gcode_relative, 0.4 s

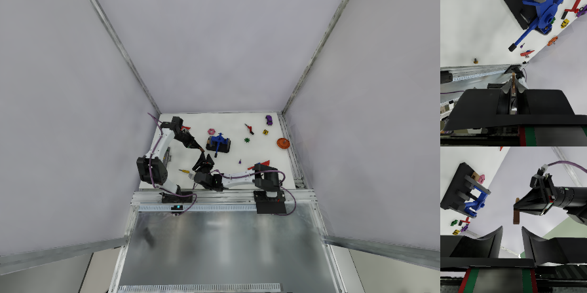R 213 107 221, 93 31 -20, -4 61 79, 45. L 277 147 212, 5 -61 -79, 60 -62 51, 5. Camera -146 2 970, 49 1 -87, -1 -100 -2

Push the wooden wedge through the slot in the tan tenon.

T1 G91 G1 X8.6 Y3.2 Z-1.5 A0.3 B-0.2 C-0.2 S44.6
T2 G91 G1 X0.0 Y0.0 Z0.0 A0.0 B0.0 C0.0 S0.0
